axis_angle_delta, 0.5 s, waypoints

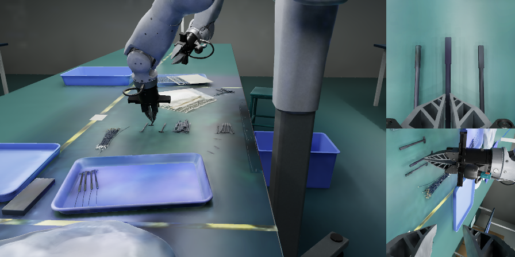R 408 -288 212, 41 82 -41, -1 45 89, 22. L 455 -71 32, 0 -35 -94, -100 0 0, 3. Camera 221 1009 398, 8 -94 -34, -100 -8 -1

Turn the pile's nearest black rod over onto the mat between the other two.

right rotation: -0.42 -0.30 -0.86 0.1; gripper: 2.2
left position: -0.1 0.0 -2.0; rotation: 0.28 0.61 -0.75 0.3; gripper: 0.0
